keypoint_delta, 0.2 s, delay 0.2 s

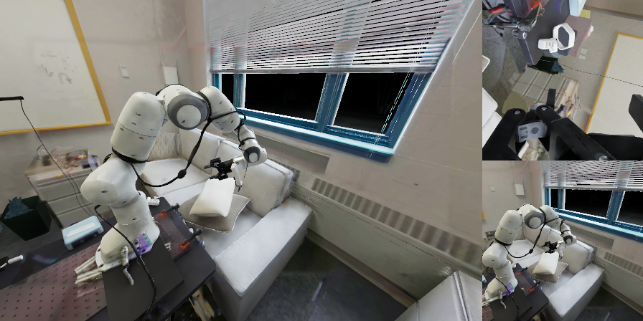R -170 452 740, -93 34 -11, -32 -93 -18, 75. Camera 996, 2 44 90, 100 -4 0

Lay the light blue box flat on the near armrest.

R344446605525520460544529395
